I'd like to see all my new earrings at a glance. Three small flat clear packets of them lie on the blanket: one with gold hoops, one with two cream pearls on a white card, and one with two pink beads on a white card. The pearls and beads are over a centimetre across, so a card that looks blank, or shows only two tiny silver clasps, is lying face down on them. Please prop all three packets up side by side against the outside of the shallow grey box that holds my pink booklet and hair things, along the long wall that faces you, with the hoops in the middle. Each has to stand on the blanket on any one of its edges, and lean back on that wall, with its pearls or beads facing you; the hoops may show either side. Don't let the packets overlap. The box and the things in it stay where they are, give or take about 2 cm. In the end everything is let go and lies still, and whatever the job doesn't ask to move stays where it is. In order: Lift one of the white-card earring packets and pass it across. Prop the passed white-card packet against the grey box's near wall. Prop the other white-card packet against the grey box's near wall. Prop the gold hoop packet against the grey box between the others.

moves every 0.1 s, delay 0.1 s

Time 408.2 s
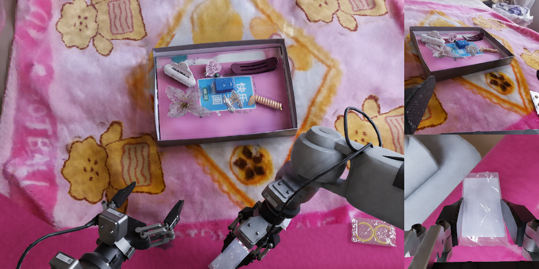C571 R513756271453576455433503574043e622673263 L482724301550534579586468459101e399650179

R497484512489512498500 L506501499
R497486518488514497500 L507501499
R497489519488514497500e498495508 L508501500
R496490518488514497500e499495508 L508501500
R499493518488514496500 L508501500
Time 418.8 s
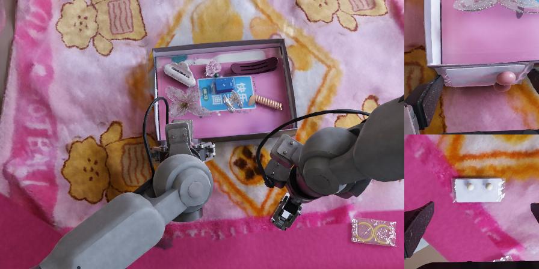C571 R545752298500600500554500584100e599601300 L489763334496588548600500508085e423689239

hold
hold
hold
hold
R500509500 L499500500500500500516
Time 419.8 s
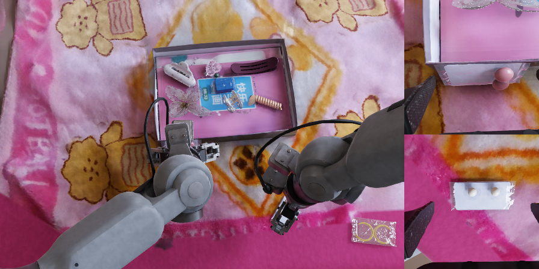C571 R545762297500600499554500584100e597609301 L488762333496588548600500509100e421688240

R501510502 L503477489
R501508502e504510499 L503476489
R500505502e505508499 L502482493
R499503502 L501485495e492492507
R499502503 L500487495e491491509
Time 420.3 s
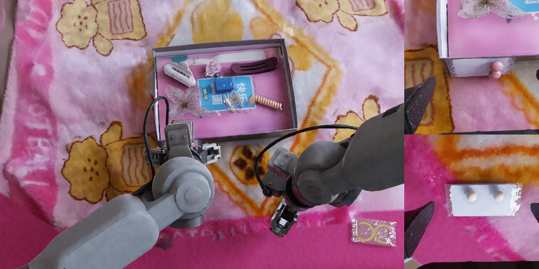C571 R545766297500600499554501584100e597613302 L489752329496588547600500509100e418686240

R499502503 L501486498
R499502503 L502490497
R499501502 L501492497
R499501502 L500493497e494493508
R499501502 L500493498e493492509
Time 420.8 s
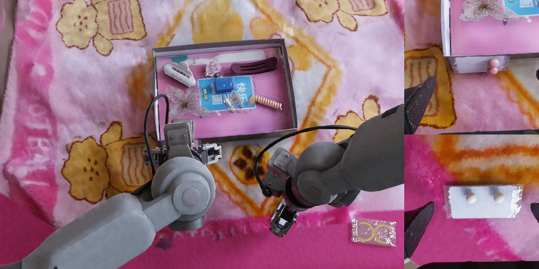C571 R545767297500600499554500584100e597614302 L490747328496588548600500509100e416684242

R499501503 L500493498
R499501503 L501494498
R499501502500500500472 L500497498
R499500502500500501472
R499500502500500501480
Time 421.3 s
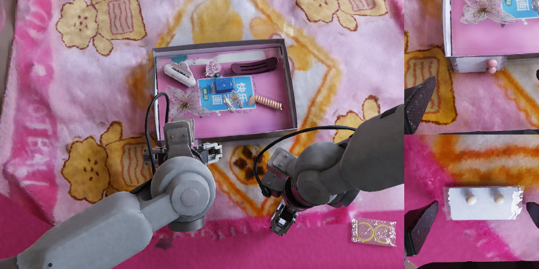C571 R546767298501600500554499584080e597614302 L490745327496588548600500508100e415682244

R497500498500500501493
R498500498500500501494
R498501498499500501494
R499501498499500500494
R499501498500500500504
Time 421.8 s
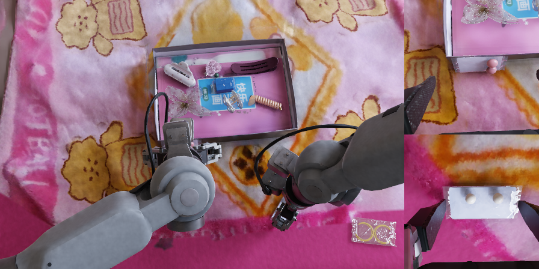C571 R545767298500600500554500584079e598614302 L490745327496588548600500508100e414682244

R499501498
R499501498
hold
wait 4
R499485500501501501500
R499470503503503503500
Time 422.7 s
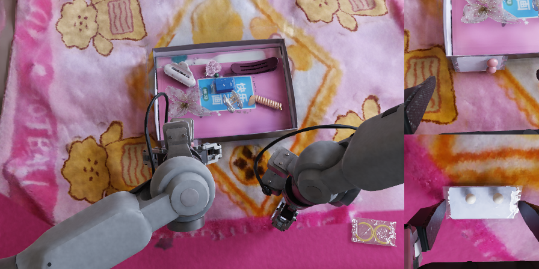C571 R545765297500600500554500584079e600613301 L490745327496588548600500508100e414682244

R497472512509506506500
R496483516513509508500
R497492512513510508500
R498496512513510508500
R498499509512510508500
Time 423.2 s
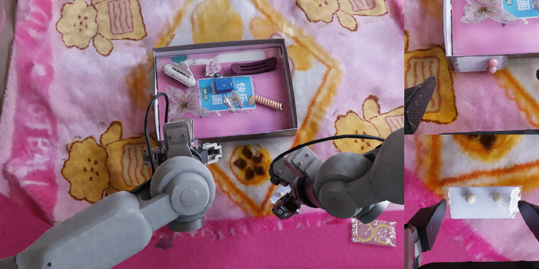C571 R543756307488596524568490573079e610612297 L490745327496588548600500508100e414682244

R499500510512510508500e521524489
R499501511512510508500e519528489
R498501511513511508500
R496500512513510508500
R497501510512510508500
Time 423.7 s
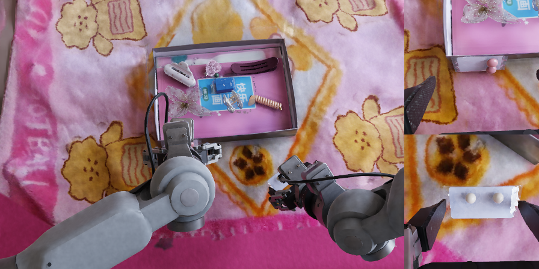C571 R542755315481583552583486554079e617626292 L490745327496588548600500508100e414682244

R499501513513511508500
R499502514513511508500
R498502514513510508500
R498501515513510508500e502539487
R499502515513510508500e504543481
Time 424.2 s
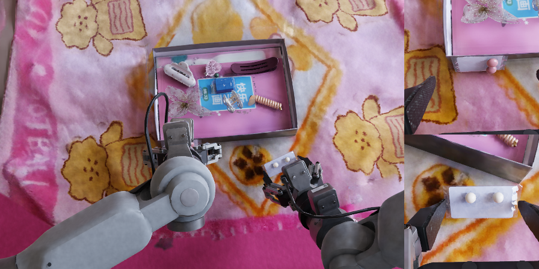C571 R540754323480566572592488536079e616640289 L490745327496588548600500508100e414682244

R501503515513511508500
R500502515513511508500
R498501516514511508500e498545475
R499505518514511507500e499548469
R505510517512512507500
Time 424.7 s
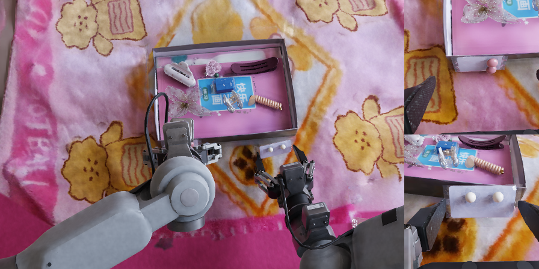C571 R539754332488541591599498514079e615661279 L490745327496588548600500508100e414682244

R503507513507507504500
R502508510503502501500e504518481
R502508510e508516477
R505510508
R503505507501502500500
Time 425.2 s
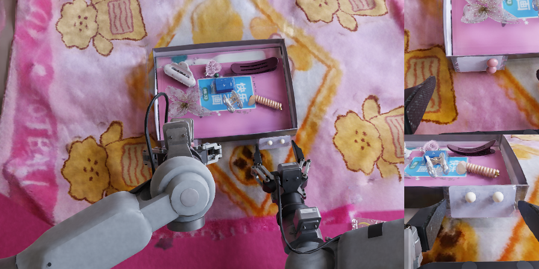C571 R539758336490536593599500510079e615672270 L490745327496588548600500508100e414682244

R501503506e504511484
R500505505e507513478
R505508505
R503506506
R501504505e503508486
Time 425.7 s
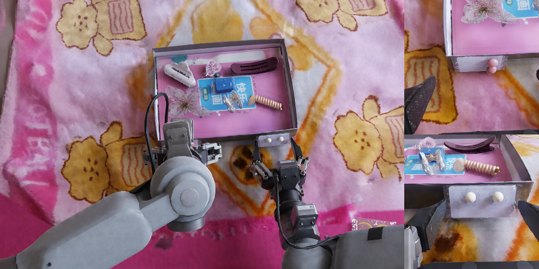C571 R539760338491536593600500509079e616676265 L490745327496588548600500508100e414682244

R500502503e505507486
R505502501
R503500502
R502500502
R502500502
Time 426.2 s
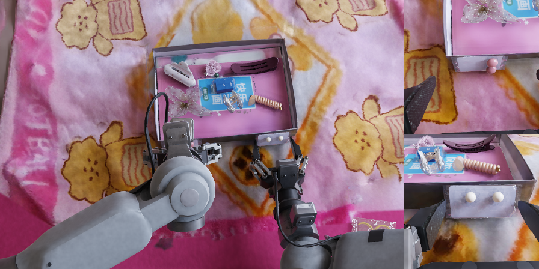C571 R539761339491536593600500509079e616677262 L490745327496588548600500508100e414682244

R502500502
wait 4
R500501500
R500502501
R499502500500500500523
R499501500500500500523e502504492
R499500499500500500517e502503492
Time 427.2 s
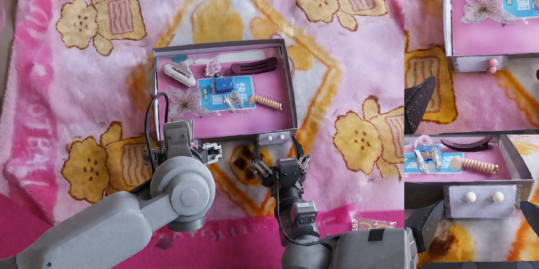C571 R539761339491535593600500510097e616678262 L490745327496588548600500508100e414682244

R501501499499500500505
hold
hold
hold
hold
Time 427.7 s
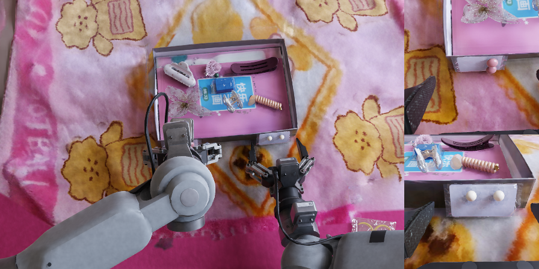C571 R540761339491536593600500509100e619677260 L490745327496588548600500508100e414682244

hold
R500497491493500500500
R501494483486500499500
R498484481484500500500
R496478483484500501500e523481497
R496469485483500501500e523479496
R496463486483500501500
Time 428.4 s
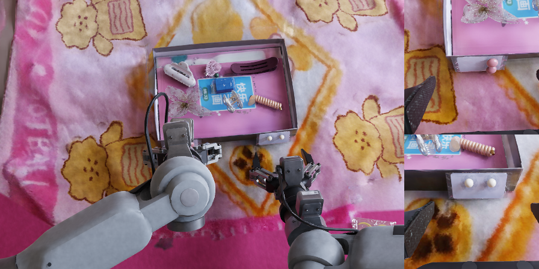C571 R542757329494563577600499509100e628669260 L490745327496588548600500508100e414682244

R506469486485501502500
R518481483486502502500
R517492488491501501500
R515490489491501501500
R522493480485503501500
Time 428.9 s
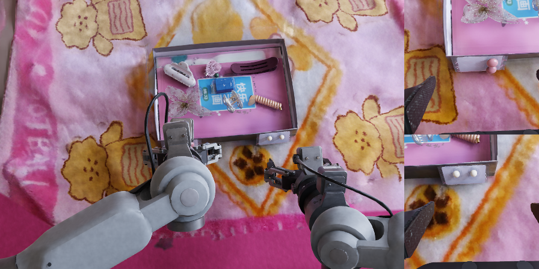C571 R551749319496582557600502505100e639657257 L490745327496588548600500508100e414682244

R516491490491502501500e513488488
R515491491492502501500e512489487
R522496479486503501500
R517494488491502500500
R516494491491502501500
